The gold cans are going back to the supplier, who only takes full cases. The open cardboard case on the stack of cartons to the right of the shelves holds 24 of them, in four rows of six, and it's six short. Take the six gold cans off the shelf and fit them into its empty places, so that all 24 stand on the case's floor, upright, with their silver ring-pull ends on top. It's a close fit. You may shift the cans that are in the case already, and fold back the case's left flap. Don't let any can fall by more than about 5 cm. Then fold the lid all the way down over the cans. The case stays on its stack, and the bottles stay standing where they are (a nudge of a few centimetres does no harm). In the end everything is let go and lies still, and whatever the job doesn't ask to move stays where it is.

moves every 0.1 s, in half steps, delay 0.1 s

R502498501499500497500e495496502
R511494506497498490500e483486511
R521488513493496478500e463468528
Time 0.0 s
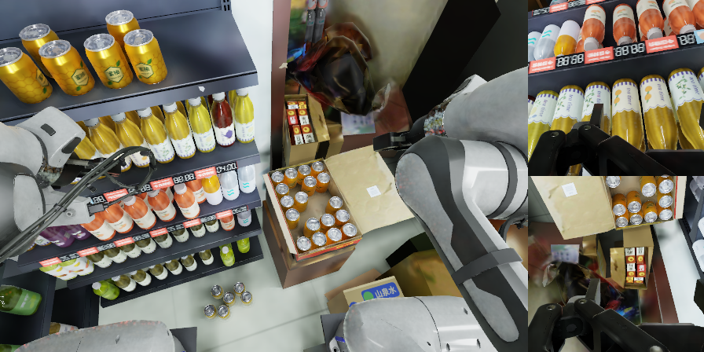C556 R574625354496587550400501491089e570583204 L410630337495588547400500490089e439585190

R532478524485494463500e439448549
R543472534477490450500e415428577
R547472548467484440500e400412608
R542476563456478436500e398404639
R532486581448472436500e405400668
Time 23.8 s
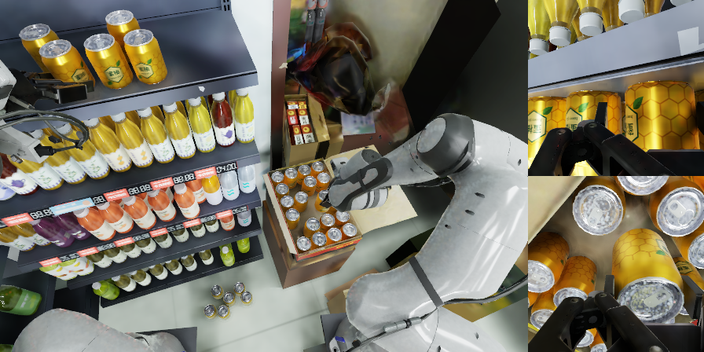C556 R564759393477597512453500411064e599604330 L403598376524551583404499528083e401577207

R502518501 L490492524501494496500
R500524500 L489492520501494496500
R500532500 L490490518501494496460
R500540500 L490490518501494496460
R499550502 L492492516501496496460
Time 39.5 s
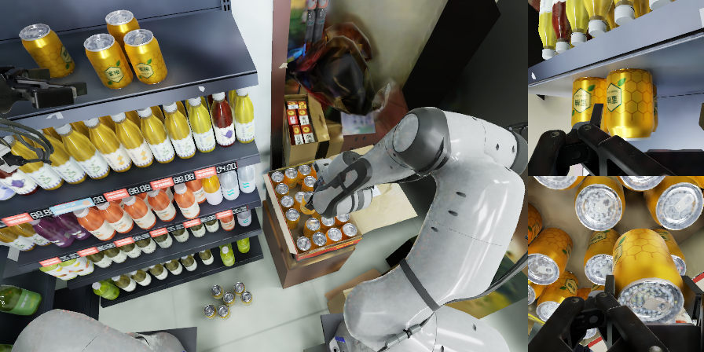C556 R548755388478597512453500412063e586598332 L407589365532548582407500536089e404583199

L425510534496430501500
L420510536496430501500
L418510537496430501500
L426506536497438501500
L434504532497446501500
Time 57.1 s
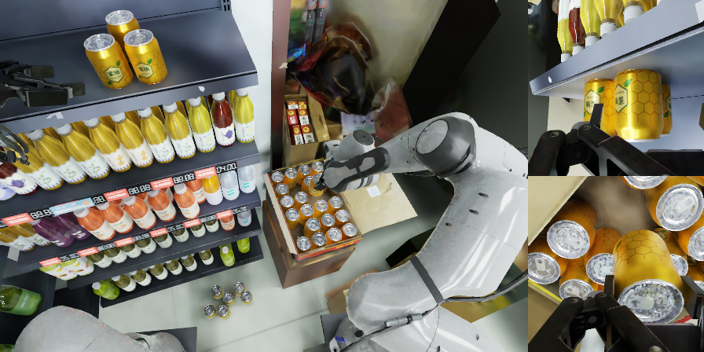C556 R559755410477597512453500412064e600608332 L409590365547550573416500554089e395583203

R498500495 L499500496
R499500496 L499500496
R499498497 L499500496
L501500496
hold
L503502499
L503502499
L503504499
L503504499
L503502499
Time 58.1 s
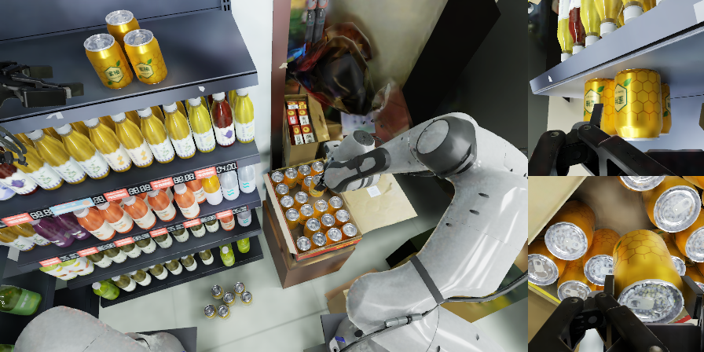C556 R559755409477597511453499412064e600608332 L409590365547550573416500554089e395583203

R497500501
R497500503
R497500503
R499508504 L509506511
R501518504 L518510523
R501526504 L531518544
R501536504 L543522567
R502534507 L551524585
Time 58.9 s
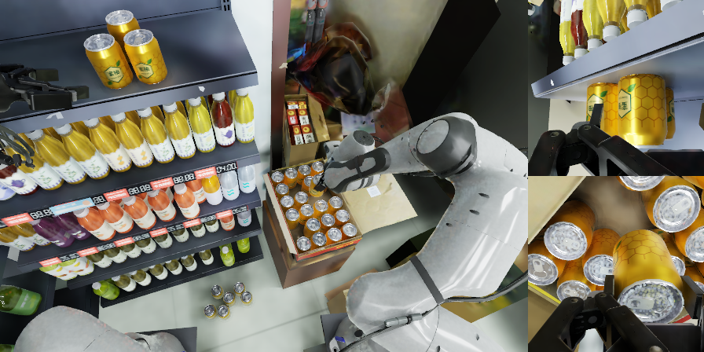C556 R559755409477597511453499412064e601608332 L412592366547550572416500555089e395582205

R501532509 L553526594
R502526513 L545522591
R503522516 L537518584
R502520518 L526510572
R504520518 L517502563
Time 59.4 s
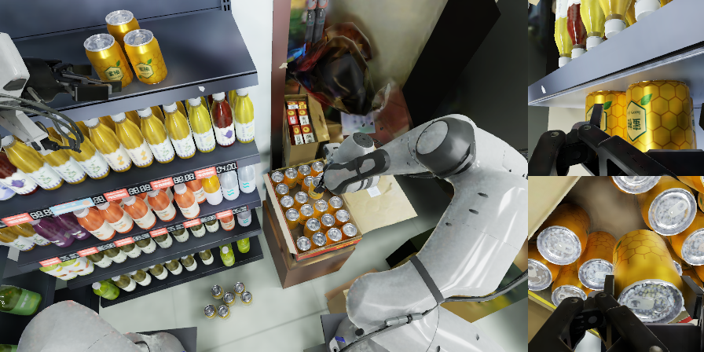C556 R559757408477597510453498412064e601610332 L421598378547551572416500555089e393577214

R503524516 L507494549
R501526511 L500490536
R498528506 L497486528
R497530503 L495486526
R497538503 L496488524503498497460
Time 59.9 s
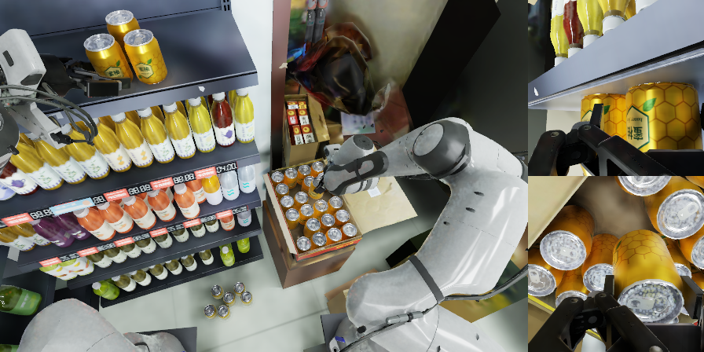C556 R559761409476596511452498412064e601614334 L423598381547551572416500555089e393575218

R499544504 L498488525503498497460
R498554506 L499492523503500499460
R498562506 L501496517502500501460
R498570506 L501498511501502503460
R499574504 L501498504501502503460
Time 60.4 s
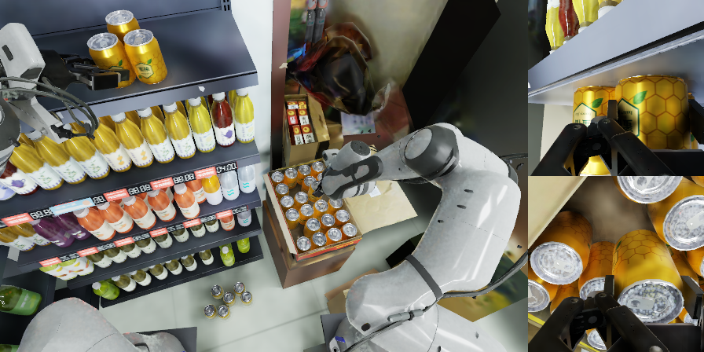C556 R559771409476596511452498413064e600622336 L422597384547550573416501554066e392574220

R498574506 L498498499501500503460
R498570506503496499490 L497498497
R498558506503496497490 L498492495
R498546506503496497490 L498484495
R498528506503494497490 L498470493
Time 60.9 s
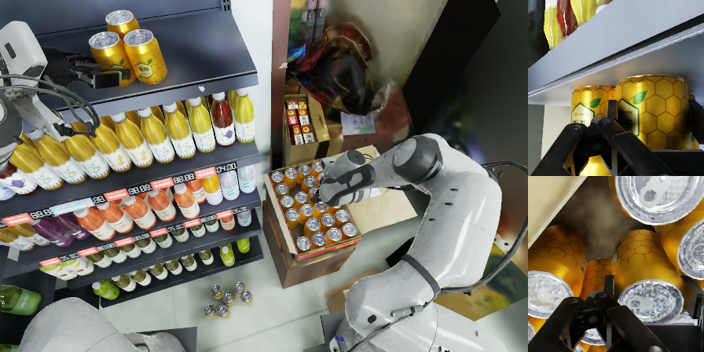C556 R559782409476596512451499413064e599630338 L422597385547550573416500554066e393573221

R498514506 L498458489
R500508506501496498514 L500454470
R501508503501496498511 L502456450
R499508502501496498511 L504466425
R500508500 L504474406
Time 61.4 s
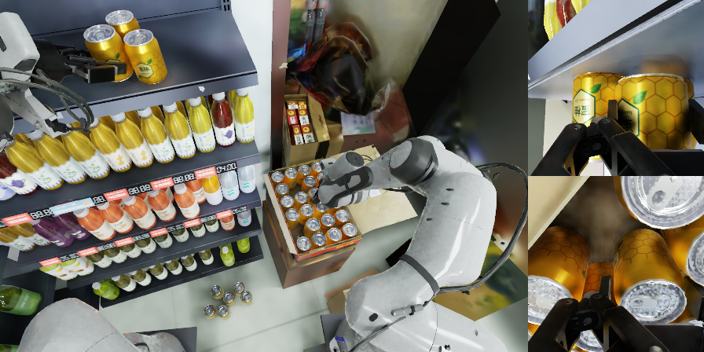C556 R559782411477596513452500412075e598632339 L422592382546550573416498555066e394574217

R499490491 L505484386
R500472487 L508494370
R503436486 L517502358
R502404482 L527506353
R500358477 L556518367496500501490
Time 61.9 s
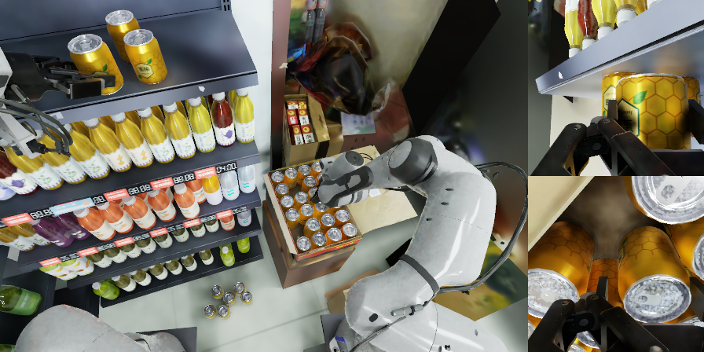C556 R559780412477596514454502411075e599628338 L423590365547550572417499555066e398581204

R500326470496500501500 L580532383492500504490
R497304453492488506500 L602544412489500507490
R497294435488474511500 L611552434486500510490
R495294422487464513500 L612556456485498512490
R493298415489458515500 L608556467485498512490
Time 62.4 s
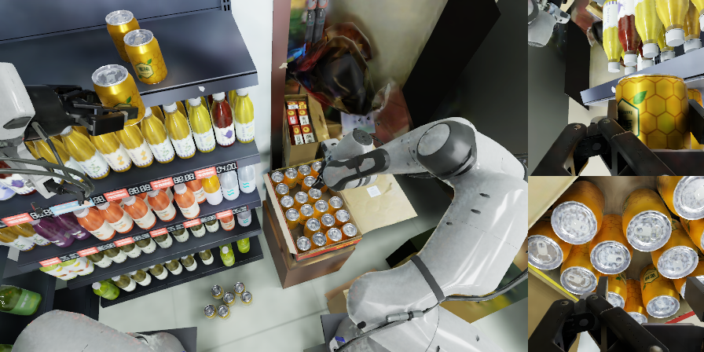C556 R556749413471595512463501407075e605610329 L441596351549555567419499559066e402589193

R488306411489456515514 L607554477486498510490
R480312411490454516514 L610550487486498510490
R476314414490454516511 L611548496487498508490
R476316416490452516500 L616548501487498508490
R477318418492452516500 L614548505487496508490
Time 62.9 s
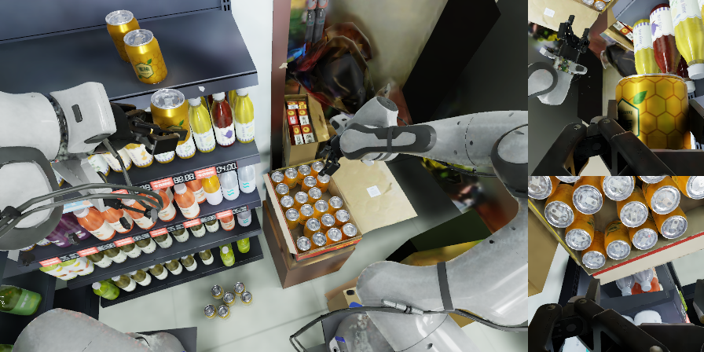C556 R553714405459591500490495401089e617595311 L461605348547565560422498562066e404585196

R478318421493452515500 L614550505487496508490
R480320423493454515500 L612548506487496508490
R480320428493454515500 L612548506487498508490
R480320434493452515500 L611544508487498508490
R481318439495452515500 L614540511487498508490
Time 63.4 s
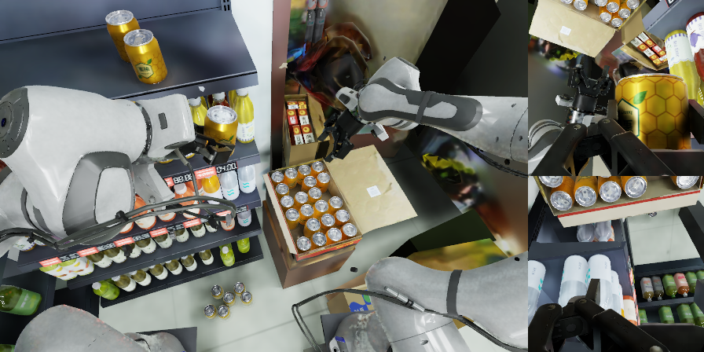C556 R548680396452586485519493402089e620587299 L483616347544572553424499565066e408576205

R478318440495452515500 L615538516487498508490
R476316441494452517500 L616540518487496508490
R471316437494452519500 L616542527487496508490
R466318433495452520500 L614544532487498508490
R454322425495452521500 L605544544487498508490
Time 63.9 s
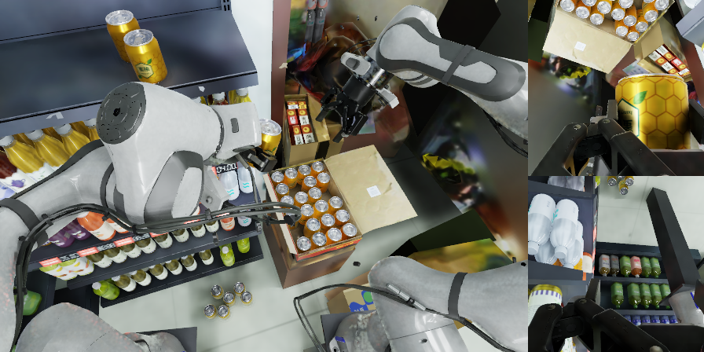C556 R543648387451581469546494411089e619584296 L503625348540579546426499568066e416566219

R445328418495452521500 L596544552489498507490
R435350412495454521500 L580538557490496505490
R432370409495456520500 L564534560492496506490
R440402416495464515500 L546524556494494506490
R449426426495470513500 L534516550496494505490
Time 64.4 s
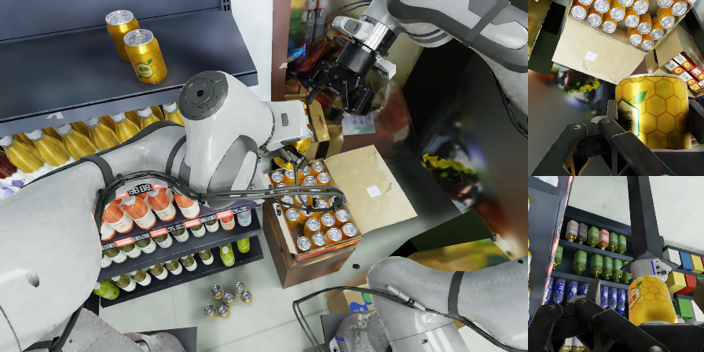C556 R531623374452576456567499425089e617582297 L518634355539584538429501570066e427559235

R469452447494478511500 L517504537499494504490
R487468464495486509500 L506496527501492503490
R498478474496490507500 L496490518503492503490
R501480477496492505500 L490488511503492503490
R501480479496492505500 L489488509503492503490
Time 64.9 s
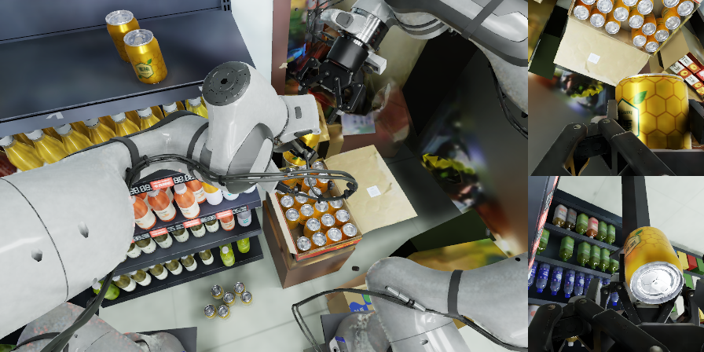C556 R528620370453574453571500430089e616582298 L522636359538585536429502570066e431558242

R501480479497492503500 L487490508503492503490
R499482483497494501500 L489490507503494503490
R499488489 L491494501
R499494496 L494496498
L495496496
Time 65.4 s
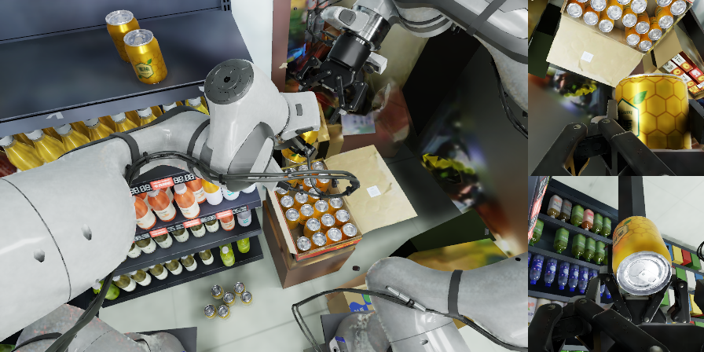C556 R527617367453572449574501432089e616582298 L521635360536585539427500568065e431558241

L495498496
R501504503 L496498494
R501504503 L496502494
R501504503 L498504495
R501504503 L498504495
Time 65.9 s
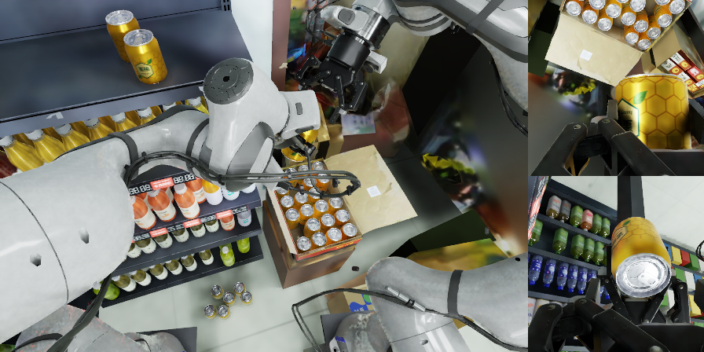C556 R527617367454573450574500433089e615582298 L521634361536585539427500568065e431558241

R503504503 L498506495
R504502501 L497504497
L497504497
hold
hold
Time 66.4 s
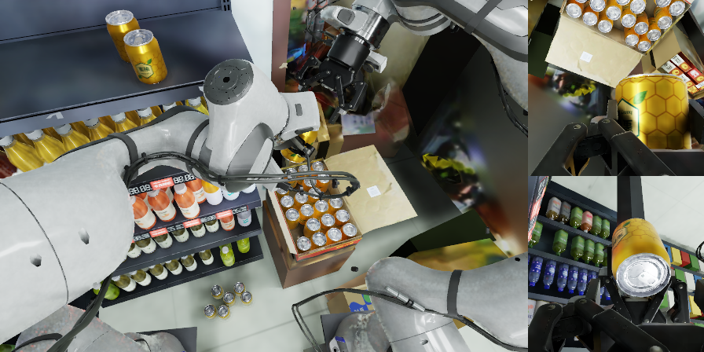C556 R528617367454573450574500432089e615581298 L521634360536585539427500568065e431558241

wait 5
R494518494
R489532488
R481546481
R475554479
R472548482
